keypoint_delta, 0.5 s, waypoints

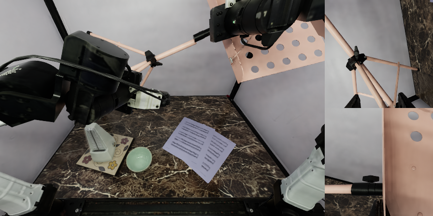R 151 33 403, -7 15 99, 97 -23 11, 3. L -72 176 313, 28 30 91, -21 94 -25, 44. Camera 580, -1 65 76, 100 1 0

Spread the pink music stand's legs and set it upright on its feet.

R484449515465447494454445497 L514508488525505489518495494
